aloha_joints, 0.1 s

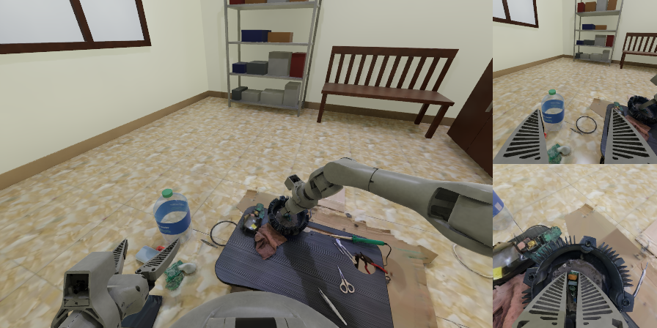R joints 10 -40 -77 -75 78 -49 -12, 662 -158 62, 44 19 -88, 45 -89 4, 17. L joints 127 -4 -8 -164 -6 16 -6, 341 254 294, 94 -1 -34, 0 -100 3, 119. Base. Camera 37 26 727, 84 -1 -55, -1 -100 1
[2.225, -0.072, -0.133, -2.862, -0.110, 0.282, -0.111, 0.99, 0.178, -0.696, -1.341, -1.310, 1.363, -0.851, -0.211, 0.14, 0.000, 0.000, 0.000]

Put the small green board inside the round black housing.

[2.225, -0.072, -0.133, -2.862, -0.110, 0.282, -0.111, 0.99, 0.176, -0.696, -1.345, -1.310, 1.360, -0.849, -0.211, 0.10, 0.000, 0.000, 0.000]
